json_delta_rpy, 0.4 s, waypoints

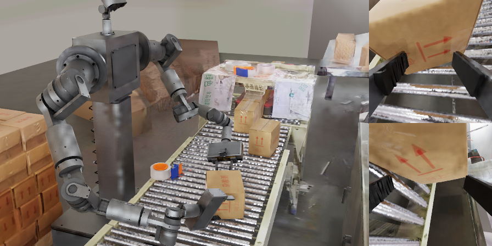R 624 -355 77, 38 85 -37, 46 17 87, 96. L 549 -91 85, 16 -84 -51, -98 -7 -19, 57. Camera 937 -1678 925, -32 88 -34, 94 34 0

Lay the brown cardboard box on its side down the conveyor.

{"right": {"position": {"x": -1.4, "y": -14.2, "z": 11.8}, "rotation": {"roll": 0.1, "pitch": 0.1, "yaw": -0.1}}, "left": {"position": {"x": -4.2, "y": 16.2, "z": 12.4}, "rotation": {"roll": 0.0, "pitch": 0.0, "yaw": 0.1}, "grip": 1.00}}
